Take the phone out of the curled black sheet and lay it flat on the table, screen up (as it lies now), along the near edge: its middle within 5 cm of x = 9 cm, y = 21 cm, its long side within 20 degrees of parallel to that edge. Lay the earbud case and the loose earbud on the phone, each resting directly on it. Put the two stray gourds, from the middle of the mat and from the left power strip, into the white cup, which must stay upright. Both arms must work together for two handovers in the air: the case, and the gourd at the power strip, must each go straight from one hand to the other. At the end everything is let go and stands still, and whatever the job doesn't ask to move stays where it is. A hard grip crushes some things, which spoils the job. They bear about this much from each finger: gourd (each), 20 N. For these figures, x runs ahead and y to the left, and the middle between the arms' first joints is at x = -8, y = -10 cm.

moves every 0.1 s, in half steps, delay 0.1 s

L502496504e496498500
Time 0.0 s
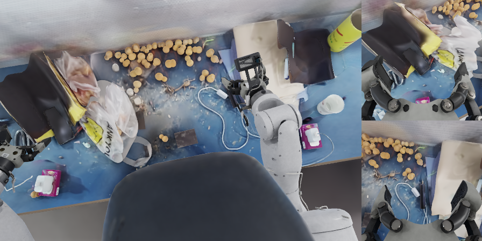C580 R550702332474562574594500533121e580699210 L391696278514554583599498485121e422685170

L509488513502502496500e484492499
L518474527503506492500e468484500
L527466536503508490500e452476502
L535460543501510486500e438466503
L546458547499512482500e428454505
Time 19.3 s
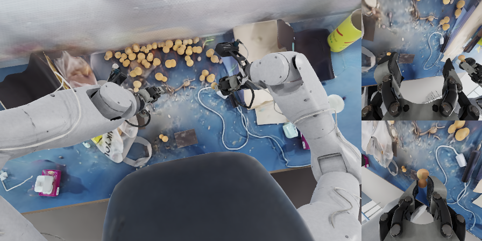C580 R534707317451587497581546537016e610671253 L481701307530591528570459559079e420587249

R575510510489476467500 L433504485497504514500
R575510514491478465500 L433504483495502514500
R573508514491478465500 L433504485495502514500
R571506513489478467500 L433506483495504514500
R573504514491478467500 L433506483495504514500
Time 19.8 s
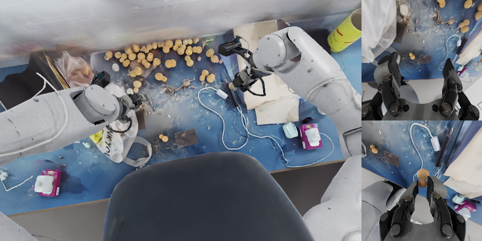C580 R551711319480596481581527551016e615646266 L466704302519596522577471557079e418583245

R573504512491476467500 L435504483495502512500
R569504511492474469500 L435504485497502512500
R571504511494472470500 L433506483497504514500
R573504508494470472500 L432506481495504514500
R575504506494468474500 L435504483495502514500
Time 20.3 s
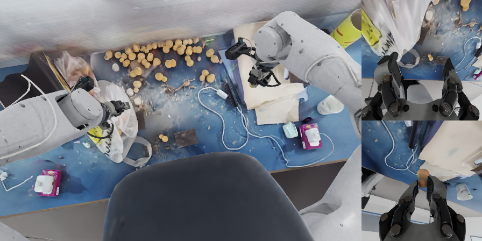C580 R571713322513596474570510571016e610628273 L449707295507598516582485555079e416580242

R575504506494468476500 L433504483495502514500
R577504504496466480500 L433506483495504514500
R576502502497464482500 L433508483495504514500
R576502498497464488500e515474487 L435510485497502512500
R576502498497464490500e523472482 L433512487497502512500
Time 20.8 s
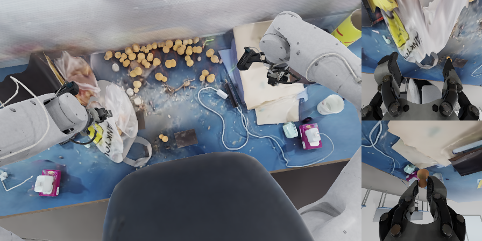C580 R590714323534592481543503590016e612622272 L433710290496599511585497552079e416579241

R578498498499464492500 L433514489497502510500
R576500496500462496500 L433516489497502508500
R576502492498464500500 L433520489498500506500
R575504490498464502500e543486457 L433522491498500506500
R575504488498466504500e544490450 L433524491498500506500
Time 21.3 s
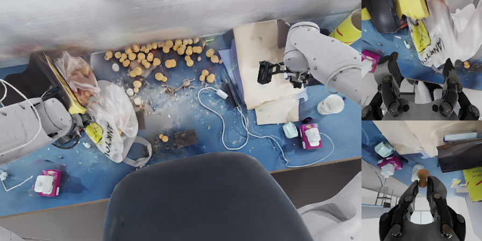C580 R606714324540591493512502599016e620620264 L419714287491599509587504550079e414581241

R577502486498468504500 L435526493
R573506484499472508500 L435530495
R573512480497476512500 L435532495
R573512478495480514500 L435532495
R581504478497480512500 L435532495
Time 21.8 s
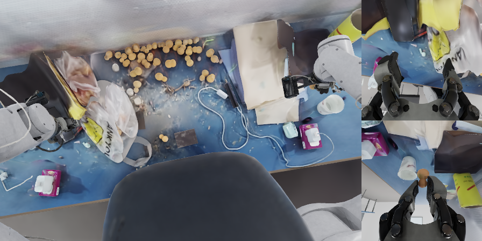C580 R622717320532595502485503599016e629617252 L405722285490599509587505550079e409587242

R583502478497482514500 L440538497
R578508474495486516500e514486469 L444544498
R549506480497496508500e503488488 L466528499
R541506483497498510500 L476528500
R539508483495494514500 L480534506
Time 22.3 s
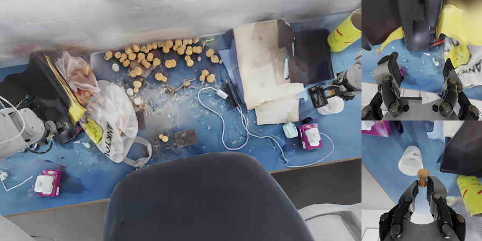C580 R636718316519598503472503596016e630610247 L395730284489599508586505550079e405595244

R549510480495496510500e491484509 L478538504
R529508486498498506500e481474519 L486522503
R531504488496498502500 L492518505
R525504488496498504500 L495518508
R529506488496498502500 L494520506
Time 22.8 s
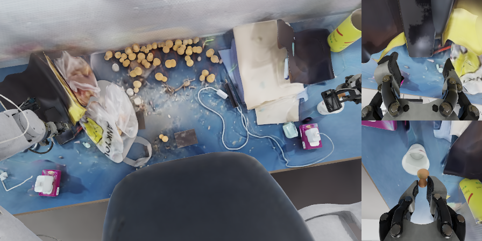C580 R643719313511599501469502595016e628607249 L392737284489599508586505550079e404601246

R521508488496498504500e485490517 L494516506
R519506491e484490521 L494512506
R519504489496498500500 L494510506
R515504491498498504500 L494510506
R517506491 L496510506
